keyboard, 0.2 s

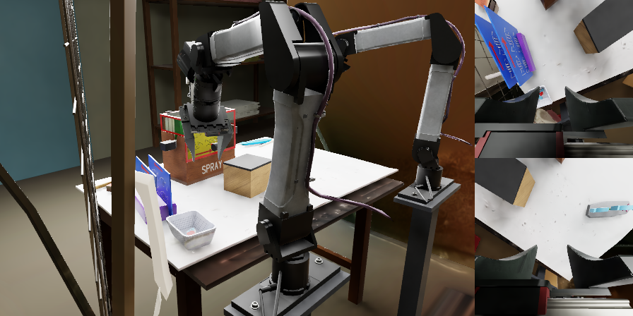R 209 265 1143, -49 87 7, 13 0 99, 68. L -74 265 860, -12 87 49, 97 0 25, 56. Camera 427, 0 31 95, 100 1 0

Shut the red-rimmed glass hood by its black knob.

-
